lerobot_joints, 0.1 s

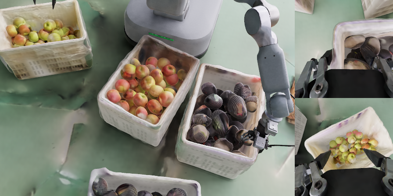R joints -55 -42 -41 106 95 0 -23, 235 -624 404, 39 -4 -92, 11 -99 9, 101. L joints 152 47 -42 -32 -127 27 37, 603 609 257, 34 -5 -94, -4 -100 4, 78. Camera 1193 262 1496, -48 -13 -86, -33 94 4
{"right_j1.pos": -55.3, "right_j2.pos": -41.9, "right_j3.pos": -41.3, "right_j4.pos": 106.0, "right_j5.pos": 95.3, "right_j6.pos": 0.0, "right_j7.pos": -22.8, "right_grip.pos": 99, "left_j1.pos": 152.4, "left_j2.pos": 47.0, "left_j3.pos": -41.8, "left_j4.pos": -32.3, "left_j5.pos": -127.2, "left_j6.pos": 26.6, "left_j7.pos": 37.1, "left_grip.pos": 77}

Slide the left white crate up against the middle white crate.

{"right_j1.pos": -55.3, "right_j2.pos": -41.9, "right_j3.pos": -41.3, "right_j4.pos": 106.0, "right_j5.pos": 95.3, "right_j6.pos": 0.0, "right_j7.pos": -22.8, "right_grip.pos": 100, "left_j1.pos": 151.9, "left_j2.pos": 48.6, "left_j3.pos": -42.8, "left_j4.pos": -33.1, "left_j5.pos": -127.8, "left_j6.pos": 26.2, "left_j7.pos": 39.2, "left_grip.pos": 72}
